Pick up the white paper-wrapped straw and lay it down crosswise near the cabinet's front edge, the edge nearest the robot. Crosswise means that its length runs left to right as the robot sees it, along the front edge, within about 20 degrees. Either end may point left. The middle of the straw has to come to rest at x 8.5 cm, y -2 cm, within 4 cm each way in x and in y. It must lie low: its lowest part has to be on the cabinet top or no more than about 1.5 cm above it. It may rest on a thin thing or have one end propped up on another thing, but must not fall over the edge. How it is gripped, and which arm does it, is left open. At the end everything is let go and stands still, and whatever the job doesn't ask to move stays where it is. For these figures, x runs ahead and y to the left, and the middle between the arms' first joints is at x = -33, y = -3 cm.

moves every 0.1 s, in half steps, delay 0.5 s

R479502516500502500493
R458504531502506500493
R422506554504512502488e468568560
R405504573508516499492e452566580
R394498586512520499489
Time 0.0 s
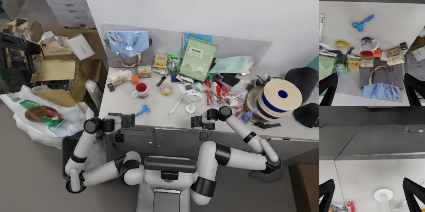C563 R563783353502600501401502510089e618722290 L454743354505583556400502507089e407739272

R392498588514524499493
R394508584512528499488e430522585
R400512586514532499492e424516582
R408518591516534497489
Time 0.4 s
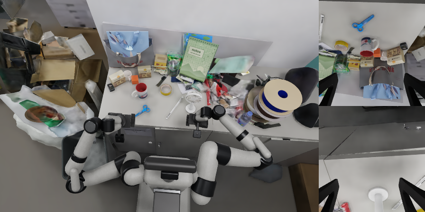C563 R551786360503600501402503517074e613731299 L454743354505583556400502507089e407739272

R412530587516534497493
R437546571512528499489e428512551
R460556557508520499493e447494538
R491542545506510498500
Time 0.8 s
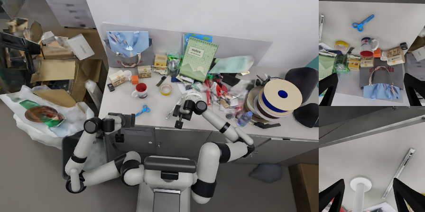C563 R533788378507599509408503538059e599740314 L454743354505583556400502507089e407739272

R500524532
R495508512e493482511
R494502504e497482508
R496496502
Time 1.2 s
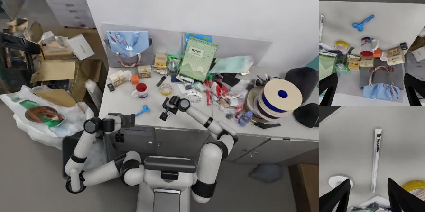C563 R521799392511598514417501556045e587744324 L454743354505583556400502507089e407739272

hold
hold
hold
hold
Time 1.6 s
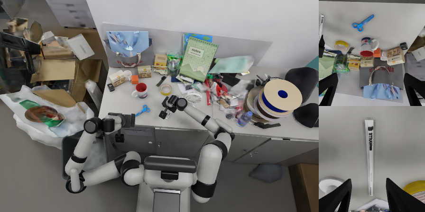C563 R521801396511598516418500557045e584742326 L454743354505583556400502507089e407739272

hold
hold
hold
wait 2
R505510510
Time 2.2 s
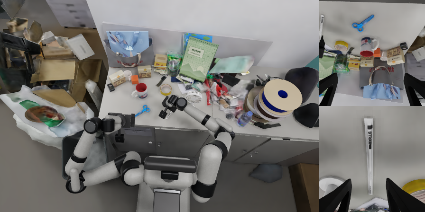C563 R521802396512598516418500557045e584741327 L454743354505583556400502507089e407739272

R511522519
R520542531
R523554538e479494514
R520558533e477496514
R514554521
R497534512
R492526507
R498520500
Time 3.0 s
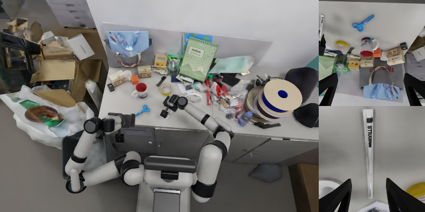C563 R525809402511598516419499558045e581742328 L454743354505583556400502507089e407739272

R502514500
R498508500
R498508500
R498506500500498500460
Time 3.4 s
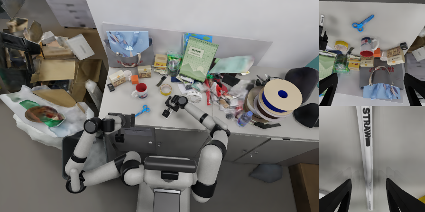C563 R527817405512598516419500558045e578742330 L454743354505583556400502507089e407739272

R500504500500498500460
R502504500500498500469
R502504500500500500490
hold
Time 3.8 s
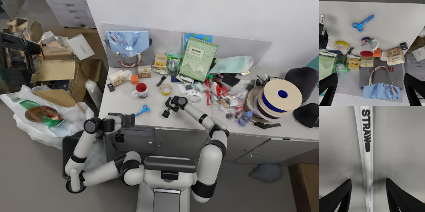C563 R527819405512598516419500558045e577743330 L454743354505583556400502507089e407739272

hold
R502502498
R500484496
R498466494
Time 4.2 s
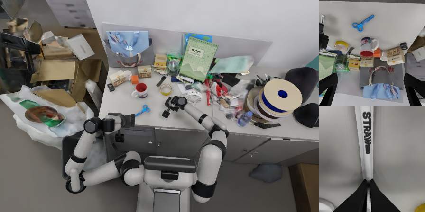C563 R526819405511598516418500558004e577743330 L454743354505583556400502507089e407739272

R491444489
R489434485
R492450495
R498480498e504478506
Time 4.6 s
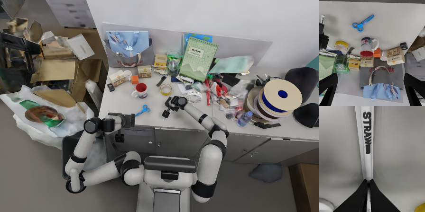C563 R526819405511598517418500557004e578743329 L454743354505583556400502507089e407739272

R502498498e500484504
hold
R502492504
R500492504
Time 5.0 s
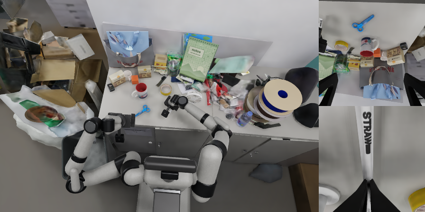C563 R524809403510598518418498557004e581741329 L454743354505583556400502507089e407739272

R500494502
R498496500
hold
hold
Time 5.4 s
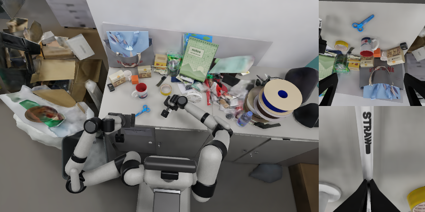C563 R525810402511598516418500557004e581739329 L454743354505583556400502507089e407739272

hold
hold
R483496481500508500497
R463492465500518500497
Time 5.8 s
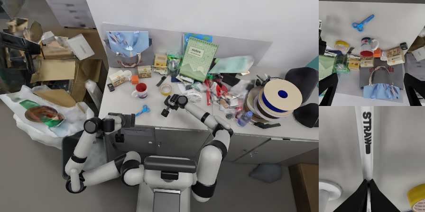C563 R525809402511598516418500558004e581739329 L454743354505583556400502507089e407739272

R449494440498536500497
R447496430498554500497
R459508433498562500497e469504510
R472510446500564500497e461492517
R487510465502564500497
R490512477502566500497
R493526480500560500497
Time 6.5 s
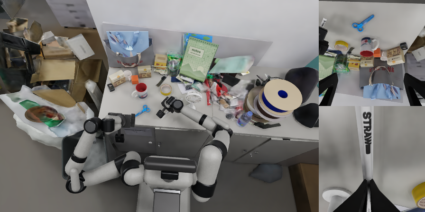C563 R518807393516598513437500578004e579740329 L454743354505583556400502507089e407739272

R490536479498552500497e449502514
R493536486500534500497e463498511
R494532494500516500497
R492516505
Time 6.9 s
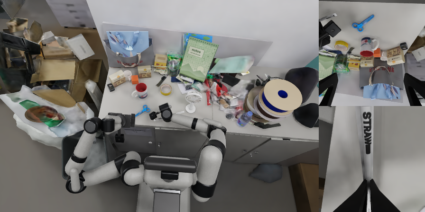C563 R515810385520598505481499598004e572742331 L454743354505583556400502507089e407739272

R496512500
R496506498e496492504
R496502500e496488504
R498498504
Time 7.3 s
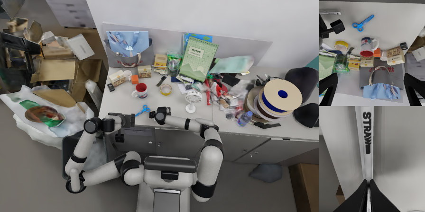C563 R515817381521598499506500600004e565743333 L454743354505583556400502507089e407739272

hold
hold
hold
hold
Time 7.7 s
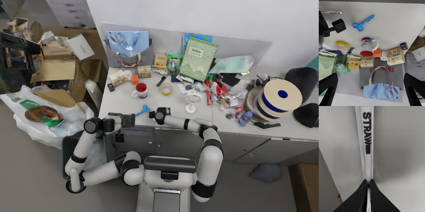C563 R515819381520598498508501600004e564743333 L454743354505583556400502507089e407739272

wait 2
R500500500500498500526
R500498500500498500526
R500476498500500500534
R500452498500500500517
R498412494500500502523e511418519
R501392490502500500515e513396519
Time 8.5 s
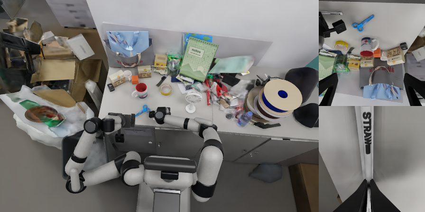C563 R514819381520598498508500600009e564742333 L454743354505583556400502507089e407739272

R503392492506500498523
R501408486504500500515
R502442478500500500508
R505464482
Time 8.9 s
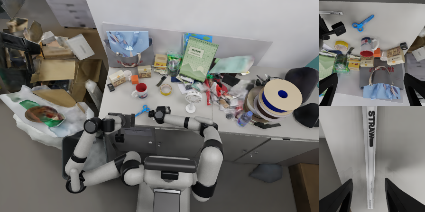C563 R514811379519598496507503600049e565736335 L454743354505583556400502507089e407739272

R505484490e500472500
R504492496e498480500
R502496502
hold
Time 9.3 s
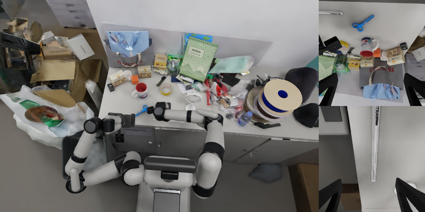C563 R513793377519598499507499600070e567721337 L454743354505583556400502507089e407739272

hold
hold
hold
hold
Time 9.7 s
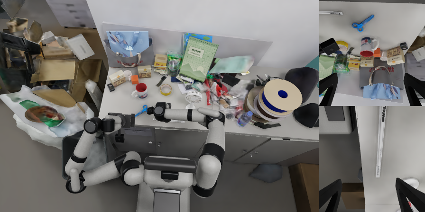C563 R513792375519598499507500600070e567718337 L454743354505583556400502507089e407739272

hold
hold
hold
hold
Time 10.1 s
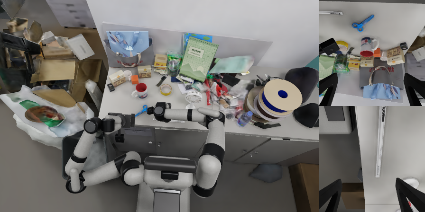C563 R513791375519598499507500600070e567718337 L454743354505583556400502507089e407739272

hold
hold
hold
hold
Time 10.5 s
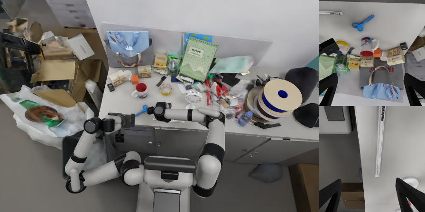C563 R514791375519598499507500600070e567717337 L454743354505583556400502507089e407739272

done
